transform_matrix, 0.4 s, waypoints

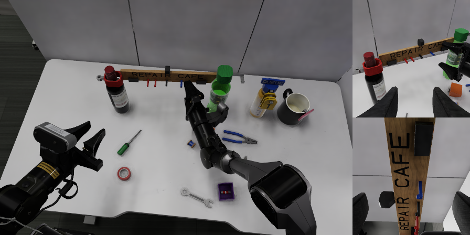R 467 10 195, 91 42 0, 1 -2 -100, 84. L 243 217 343, 88 -34 -34, -36 -93 1, 36. Camera -4 -7 938, 46 5 -89, 12 -99 0
right matrix: 0.418 0.005 0.908 0.467 -0.908 -0.017 0.418 0.010 0.018 -1.000 -0.002 0.195; gripper: 0.084
left matrix: 0.316 -0.359 0.878 0.243 -0.111 -0.933 -0.342 0.217 0.942 0.010 -0.335 0.343; gripper: 0.036

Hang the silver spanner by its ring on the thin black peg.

right matrix: 0.419 0.000 0.908 0.452 -0.908 -0.001 0.419 0.004 0.001 -1.000 -0.001 0.196
left matrix: 0.317 -0.360 0.877 0.243 -0.110 -0.933 -0.343 0.216 0.942 0.012 -0.336 0.343
